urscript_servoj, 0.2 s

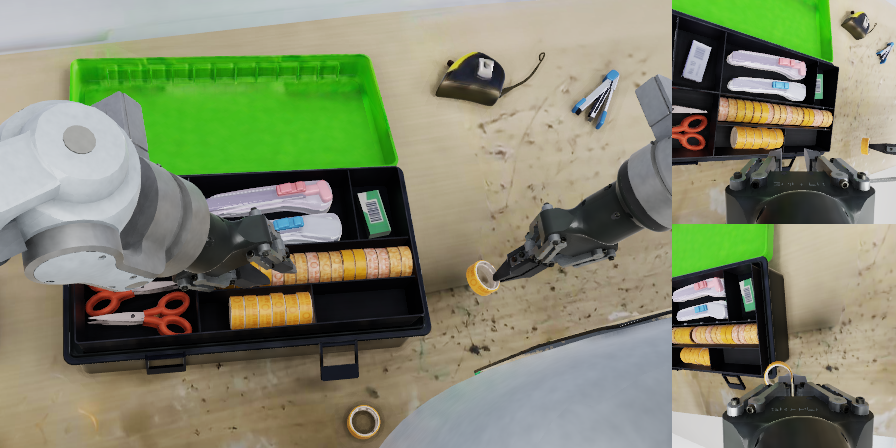R joints -20 13 -57 123 138 -27 37, 259 -175 150, 3 44 -90, -19 -88 -43, 3. L joints 9 -24 63 -121 -142 24 -35, 294 56 191, 2 -55 -83, 0 -83 55, 27. Camera 26 194 932, 37 -25 -90, -26 -95 16
servoj([-0.3424, 0.2351, -0.9994, 2.1409, 2.4081, -0.4651, 0.6407]) # right
rq_move(247) # right
servoj([0.1498, -0.4238, 1.1039, -2.1143, -2.4835, 0.4256, -0.6087]) # left
rq_move(187) # left

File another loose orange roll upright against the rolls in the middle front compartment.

servoj([-0.3435, 0.3401, -0.9889, 2.0713, 2.3394, -0.5442, 0.4831]) # right
rq_move(255) # right
servoj([0.2131, -0.3636, 1.0978, -2.1118, -2.4337, 0.4200, -0.3889]) # left
rq_move(185) # left
